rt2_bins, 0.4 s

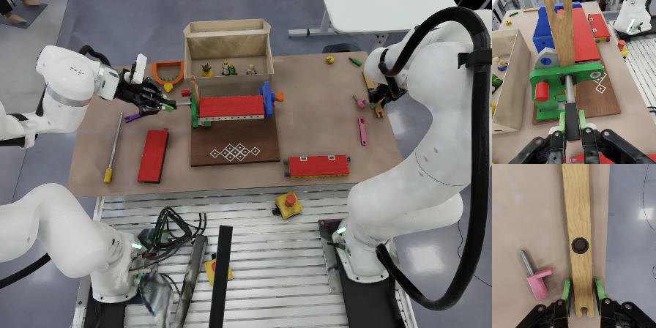R 464 -566 13, 0 0 -100, 2 -100 0, 36. L 394 194 177, -2 -77 -64, -100 2 0, 17. Camera -193 -21 939, 43 -2 -90, -7 -100 -1

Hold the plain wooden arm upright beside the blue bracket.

0 128 128 131 128 128 127 255 128 128 128 128 128 128 254
